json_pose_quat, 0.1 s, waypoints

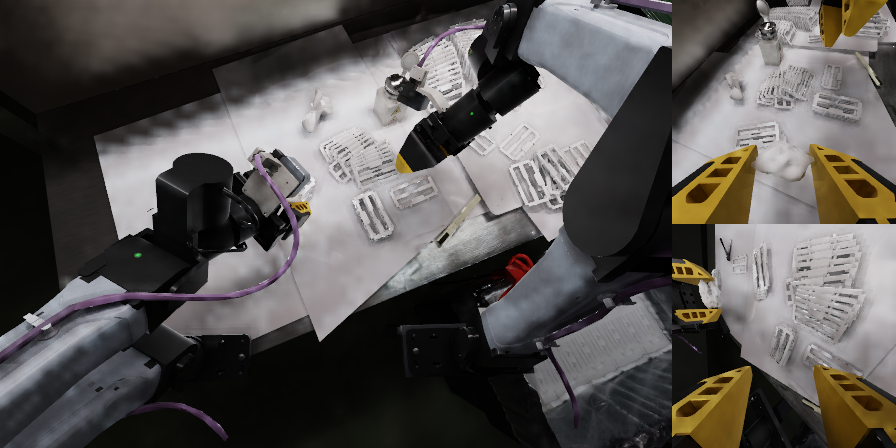R 299 -142 115, -23 62 -75, 54 -56 -63, 59. L 247 54 113, 58 -55 -60, -74 -66 -11, 47. Camera 55 -13 573, 29 -1 -96, -3 -100 0
{"right": {"position": [0.299, -0.142, 0.115], "rotation": [0.354, -0.883, -0.309, 0.004], "gripper": 0.059}, "left": {"position": [0.247, 0.054, 0.113], "rotation": [0.137, 0.805, -0.390, 0.425], "gripper": 0.047}}

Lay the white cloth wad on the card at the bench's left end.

{"right": {"position": [0.334, -0.198, 0.103], "rotation": [0.250, -0.907, -0.333, -0.061]}, "left": {"position": [0.228, 0.111, 0.091], "rotation": [0.126, 0.847, -0.401, 0.324], "gripper": 0.041}}
